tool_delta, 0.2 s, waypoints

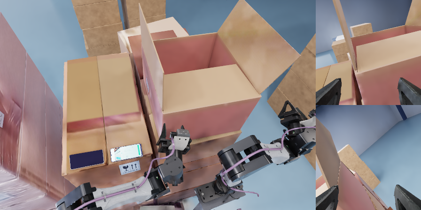R 548 703 483, 17 -5 98, 80 58 -11, 62. L 57 686 377, 2 -5 100, 98 19 -1, 62. Camera 1024, 0 82 57, 100 0 0

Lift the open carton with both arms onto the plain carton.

R499505499497501501501 L468508499498493514501
